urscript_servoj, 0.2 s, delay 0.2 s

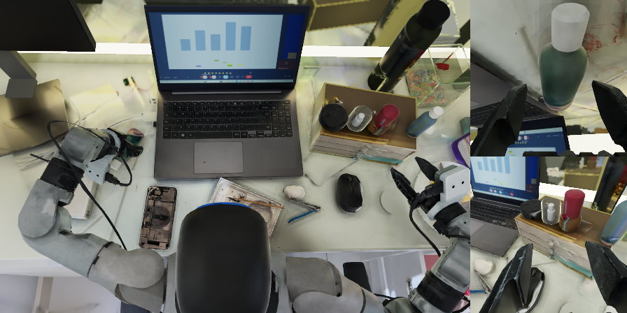R joints 29 -59 -67 -4 52 38 64, 213 -359 182, 88 35 -31, 37 -93 0, 51. L joints -75 81 -60 3 105 -69 19, 321 231 34, 36 -19 -91, 48 88 0, 64. Camera -8 10 839, 35 -4 -94, -2 -100 4
servoj([0.5047, -1.0357, -1.1780, -0.0697, 0.8994, 0.6615, 1.1231]) # right
rq_move(96) # right
servoj([-1.3066, 1.4105, -1.0454, 0.0589, 1.8369, -1.1981, 0.3259]) # left
rq_move(57) # left

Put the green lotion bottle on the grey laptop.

rq_move(100) # right
servoj([-1.2988, 1.4059, -1.0921, 0.0710, 1.8280, -1.1565, 0.3180]) # left
rq_move(92) # left
